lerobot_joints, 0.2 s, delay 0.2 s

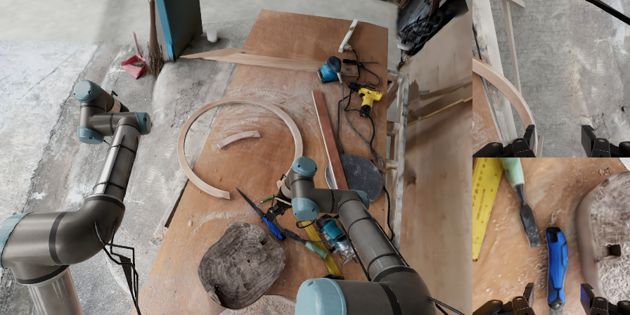R joints 91 -73 108 -115 -79 -41, 497 -113 81, -18 19 -96, -64 73 26, 58. L joints 97 -53 64 -118 -102 23, 795 479 222, 31 -17 -94, 32 95 -7, 57. Camera 82 14 1151, 53 4 -84, 7 -100 0
{"right_j1.pos": 91.0, "right_j2.pos": -72.6, "right_j3.pos": 107.7, "right_j4.pos": -115.0, "right_j5.pos": -78.8, "right_j6.pos": -41.3, "right_grip.pos": 66, "left_j1.pos": 97.0, "left_j2.pos": -53.0, "left_j3.pos": 64.4, "left_j4.pos": -118.0, "left_j5.pos": -101.9, "left_j6.pos": 23.1, "left_grip.pos": 65}

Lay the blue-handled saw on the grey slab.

{"right_j1.pos": 91.5, "right_j2.pos": -69.7, "right_j3.pos": 110.1, "right_j4.pos": -120.7, "right_j5.pos": -78.9, "right_j6.pos": -41.6, "right_grip.pos": 54, "left_j1.pos": 97.0, "left_j2.pos": -53.0, "left_j3.pos": 64.4, "left_j4.pos": -118.0, "left_j5.pos": -101.9, "left_j6.pos": 23.1, "left_grip.pos": 66}
